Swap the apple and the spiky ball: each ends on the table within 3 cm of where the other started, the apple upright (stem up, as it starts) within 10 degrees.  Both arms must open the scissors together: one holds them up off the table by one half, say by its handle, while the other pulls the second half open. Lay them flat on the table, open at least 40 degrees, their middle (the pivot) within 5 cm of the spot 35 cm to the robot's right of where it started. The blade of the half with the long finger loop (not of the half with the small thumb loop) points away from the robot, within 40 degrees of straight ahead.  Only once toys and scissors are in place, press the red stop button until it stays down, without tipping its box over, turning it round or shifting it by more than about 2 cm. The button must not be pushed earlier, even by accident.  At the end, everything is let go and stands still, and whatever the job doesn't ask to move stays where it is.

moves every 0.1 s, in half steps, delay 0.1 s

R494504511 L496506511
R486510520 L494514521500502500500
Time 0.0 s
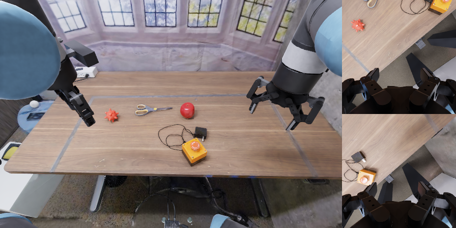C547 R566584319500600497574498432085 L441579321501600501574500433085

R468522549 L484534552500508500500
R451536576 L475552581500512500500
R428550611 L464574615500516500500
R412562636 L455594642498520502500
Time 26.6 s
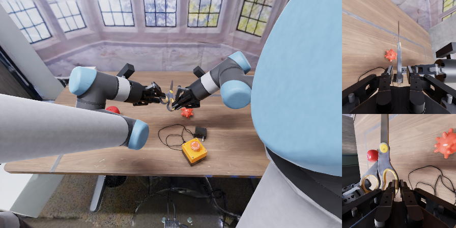C547 R503619370429571507571571497009 L489607370566562543571429493030

L498500500500500500470
hold
L498500500500500500480
L500500500500500500490
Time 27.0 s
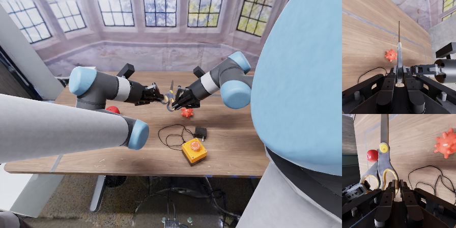C547 R503619370429571507571571497009 L489607370566562543571429493010

L498496502496504501490
L495494503494506501490
L488488510484516501490
L483482515475524501490
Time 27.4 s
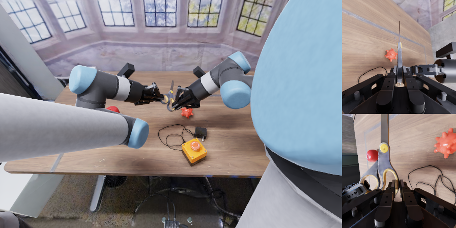C547 R503619370429571507571571497009 L489607370566562542571430493010

L477474526463536503490
L473468534455546504490
L472464544448552505490
L471464547444556504490
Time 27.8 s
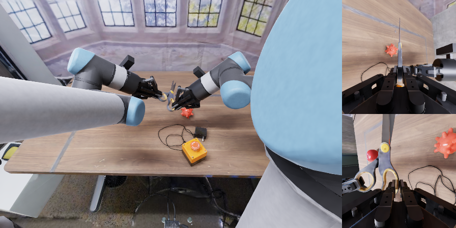C547 R503619370429571507571571497009 L487605373569568524571430493010

L472466552442558503490
L475466556440558503490
L479470557440556503490
L481474556442554503490
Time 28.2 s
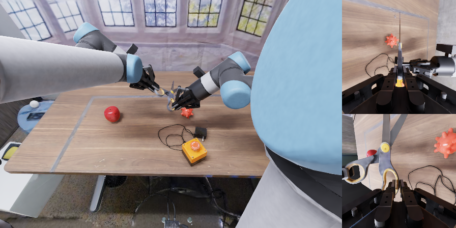C547 R503619370429571507571571497009 L485602379569572492571430493010

L487478550449548503490
L490482545455542502490
L492488533467532502490
L493492525475524501490
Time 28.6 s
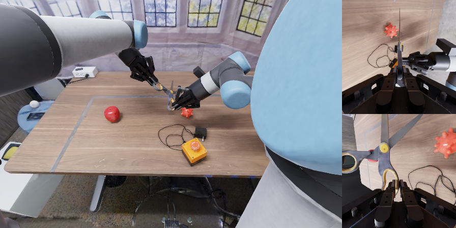C547 R503619370429570507570571497009 L483599386563568463571430493010

L495496515486516501490
L496498509490508500490
L499498504496504499490
hold
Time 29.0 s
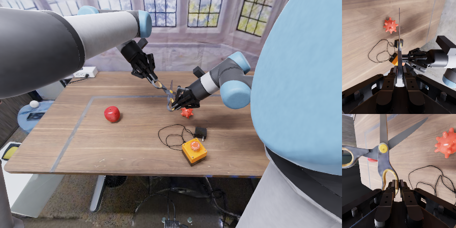C547 R503619370429570507570571497009 L483599388560565453571430493010

hold
hold
hold
L500500500498500500540
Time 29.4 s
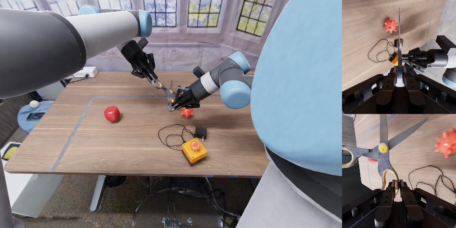C547 R503619370429570507570571497009 L483599388560565453571430493010

L500500500498500500540
L498500500500500500540
L498500500500500500540
L491492506500500500540
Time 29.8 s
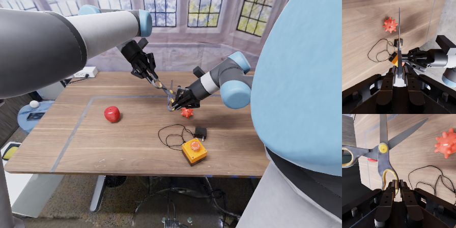C547 R503619370429571507571571497009 L483599388560564452571429493023

L484484511500500500540
L463462526500500500540
L442442536500500500535
R512500502501500496491 L411428508508502510531
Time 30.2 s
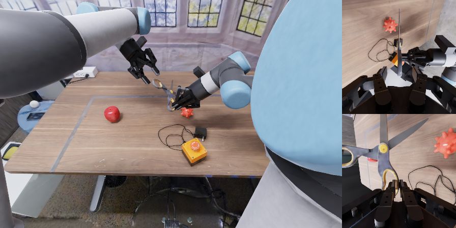C547 R503619370429571507571571497009 L481596389560564452570429494059

R526500505499500494491 L388420477518502522521
R563504512499498484491 L384436421530504536507
R598506518499498471491 L387452377540506546500
R636508525498496455491 L395468342551506556500
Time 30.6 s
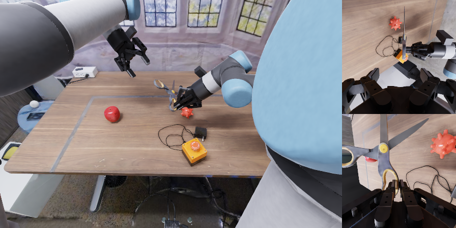C547 R506619371432573506573569497009 L469588388555571455575435489085

R665510531497496440491 L401482323555508563500
R683510532495494428491 L405488313559508566500
R695510534495494420491 L407492310560508568500
R701510536495492418491 L412494317557506564500
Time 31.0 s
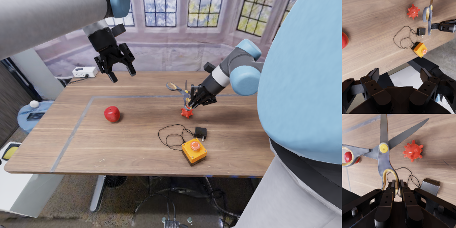C547 R524621374449586504586551497009 L457585368533590471588459475085

R705510536495492418491 L417494326552506557500
R701528536494494424491 L429496348542504547500
R695546536495494430491 L439496371534504537500
R671582532495496448491 L453498402524502525500
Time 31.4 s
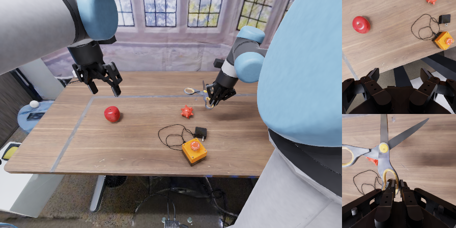C547 R548623378481598502598519500009 L448584346509599491593488466085

R649612528496498465491 L465498426517502517500
R610630521498498479491 L478500453510502510500
R577642514498500489491 L487500471507500505500
R546628506 L495500485
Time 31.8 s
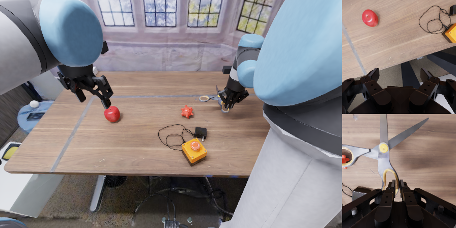C547 R567634382499600500600501501009 L443584337501600498594498465085

R524612502 L497500493
R513586498
R505568497
R503552496
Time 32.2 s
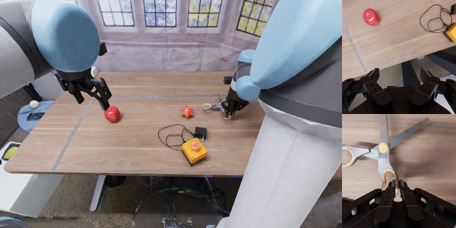C547 R571647383500600500600500500009 L442584335500600499594500465085

R501544496
R501532496
R499524496
R499516496
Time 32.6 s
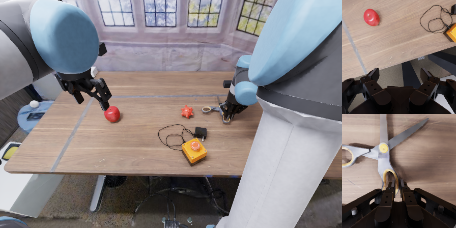C547 R571651383500600500600500500009 L442584335500600500594500465085

R499512496
R499508496
R498506498
hold
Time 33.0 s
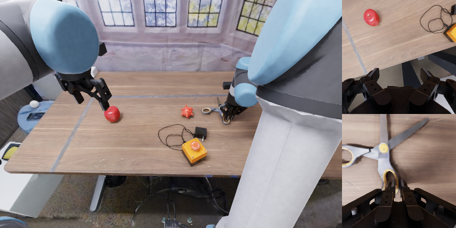C547 R571653383500600500600500500009 L442584335500600500594500465085

hold
hold
hold
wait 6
R502496502502500500514
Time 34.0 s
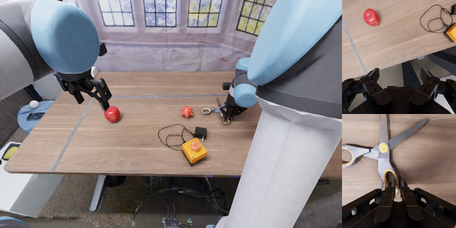C547 R571653382500600499600500500009 L442584335500600500594500465085

R502496502502500500507
R502496502502500500507
R502496502502500500507
R500490500
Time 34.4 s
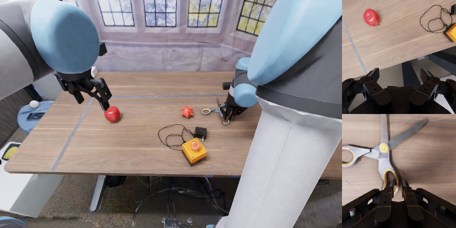C547 R571653382500600500600500501017 L442584335500600500594500465085

R500486500
R500470498
R500456498
R499416496498496500500
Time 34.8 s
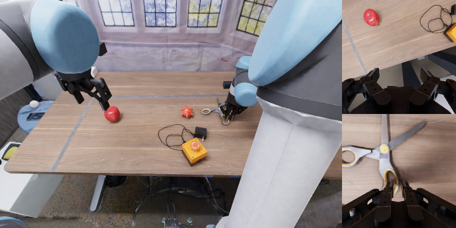C547 R571651383500600500600500501016 L442584335500600500594500465085

R497380493498494500500
R483346470500482500500
R467322447500470500500
R441340403500456500500
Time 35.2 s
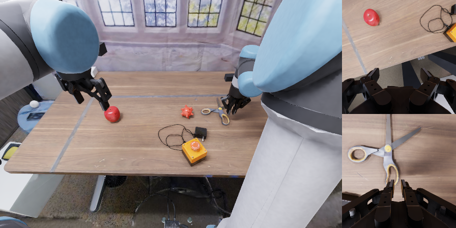C547 R571639381500600500600500504016 L442584335500600500594500465085

R419364369500446500500
R398408337500440500500
R386444316498434500500
R381472309498436500500
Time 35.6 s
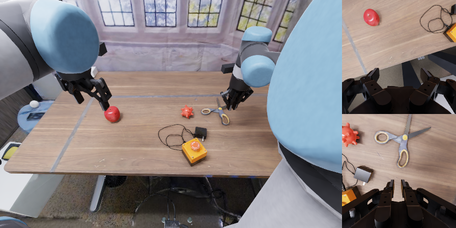C547 R562621368500600501597500524016 L442584335500600500594500465085

R381490309498440500500
R394500328498450500500
R407504346498460500500
R431506381498472500500
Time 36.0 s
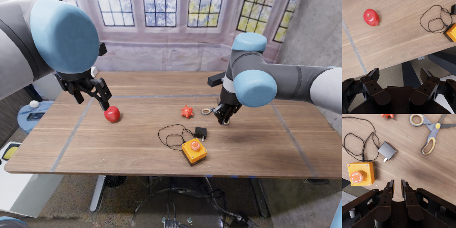C547 R548618346500600500588500547016 L442584335500600500594500465085

R447506411498480500500
R468504441498488500500
R480504464498494500500
R490504480
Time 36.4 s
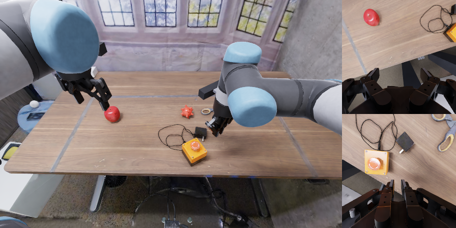C547 R541618335500600500583500555016 L442584335500600500594500465085

R494504487
R498504491
R499504494
R499504496
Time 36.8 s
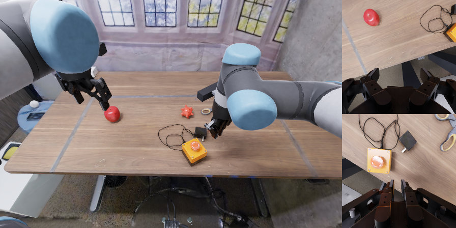C547 R540618333500600500583500556016 L442584335500600500594500465085

R500504498
hold
hold
hold
R487504502500500500484
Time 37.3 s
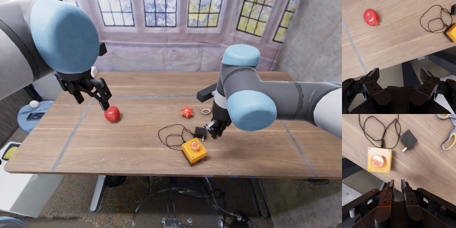C547 R540619333500600500583500556016 L442584335500600500594500465085

R473504503500500500484
R440512505500500500484
R409516507
R399536510
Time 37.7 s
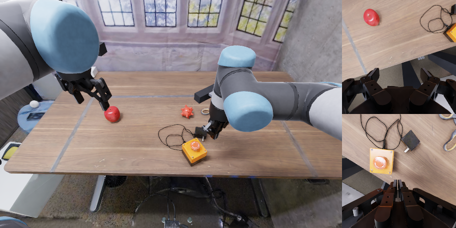C547 R537620332500600499583500556003 L442584335500600500594500465085

R396556511
R421562512
R443564510
R466554506
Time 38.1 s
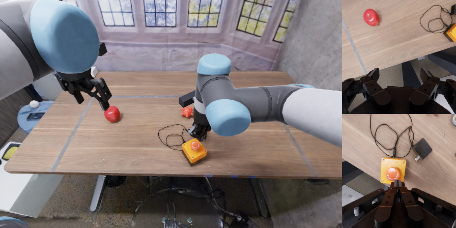C547 R526625333500600499583500556001 L442584335500600500594500465085

R481542505
R489532502
R495526503
R498522502
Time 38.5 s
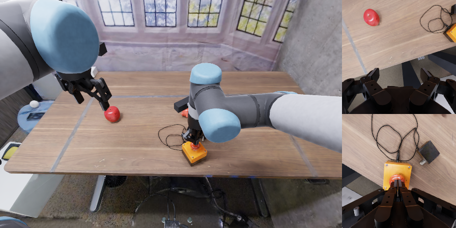C547 R523631334500600499583500556001 L442584335500600500594500465085

R498520502
R500514502
R500510502
R500506502
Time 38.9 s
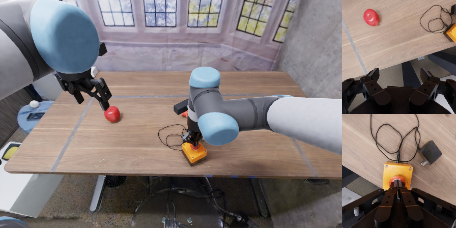C547 R522633334500600499583500556001 L442584335500600500594500465085

hold
hold
hold
hold
hold
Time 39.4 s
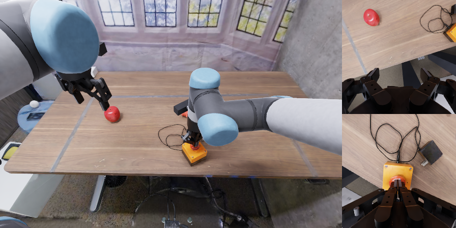C547 R522634334500600499583500556001 L442584335500600500594500465085

hold
R500484500502498500540
R500470500502498500540
R509432498500500500540
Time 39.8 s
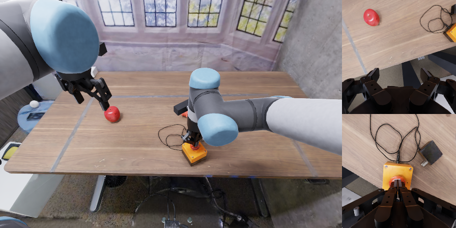C547 R522634334500600499583500556001 L442584335500600500594500465085

R517396497500500500540
R551370489500500500540
R581358483502500500540
R617368473502500500540
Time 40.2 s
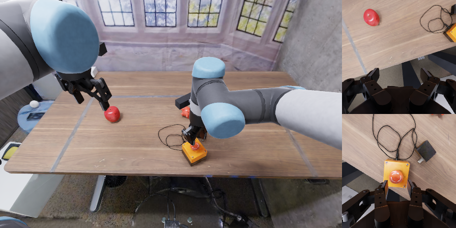C547 R525624333500600499583500556041 L442584335500600500594500465085

R641382465502500500540
R641404463502500500534
R635422466502500500520
R607442473502500500507
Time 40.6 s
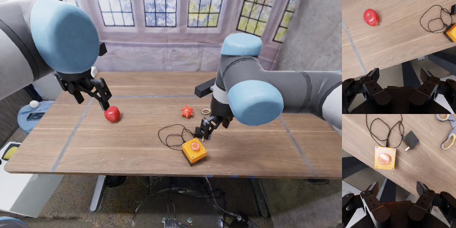C547 R540611329500600499583500556080 L442584335500600500594500465085

R581456479
R552470485
R530480491
R515486497
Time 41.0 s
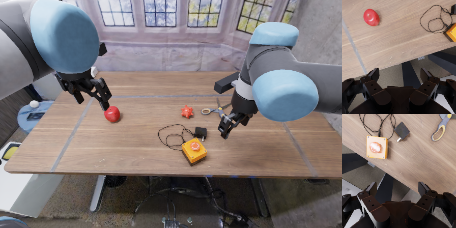C547 R551605327500600499583500556085 L442584335500600500594500465085

R508490500
R504492501
R500494502
hold
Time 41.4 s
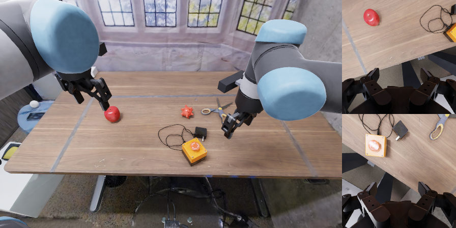C547 R552604326500600500583500556085 L442584335500600500594500465085

hold
hold
hold
hold
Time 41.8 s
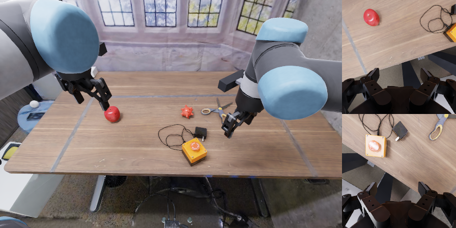C547 R552604326500600500583500556085 L442584335500600500594500465085

hold
hold
hold
hold
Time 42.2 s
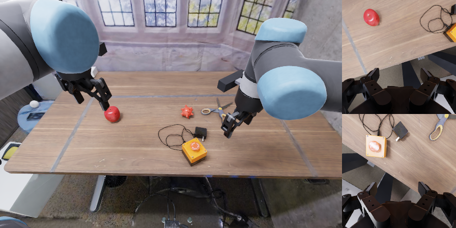C547 R552604326500600500583500556085 L442584335500600500594500465085

hold
hold
hold
hold
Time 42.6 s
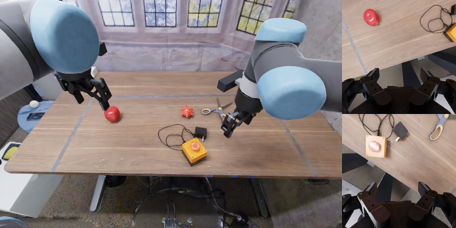C547 R552604326500600500583500556085 L442584335500600500594500465085

hold
hold
hold
hold
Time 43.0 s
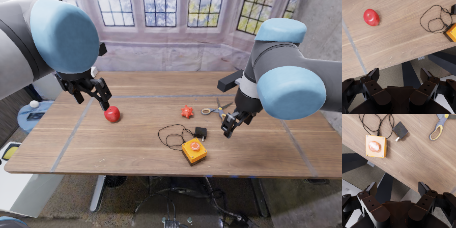C547 R552604326500600500583500556085 L442584335500600500594500465085

done
